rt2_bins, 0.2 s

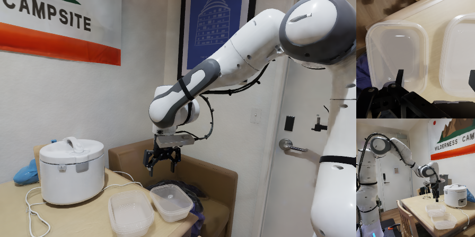R 538 -63 204, 0 0 -100, 41 91 0, 87. Camera 86 462 548, 59 -79 -17, -79 -60 7

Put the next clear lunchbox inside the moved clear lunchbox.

0 128 128 128 128 128 128 0
